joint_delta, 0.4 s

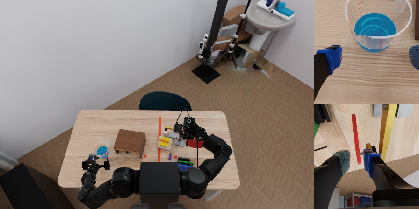R joints 76 47 -77 90 64 37 -87, 317 -182 231, 10 -22 -97, 97 -19 14, 21. L joints 12 -49 13 52 -48 -21 -18, 230 386 71, 81 2 -58, 2 -100 -1, 95. Camera -180 -2 1279, 57 1 -82, 1 -100 -1

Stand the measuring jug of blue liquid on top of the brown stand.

R500500500500500500500501 L392527530436522484541501
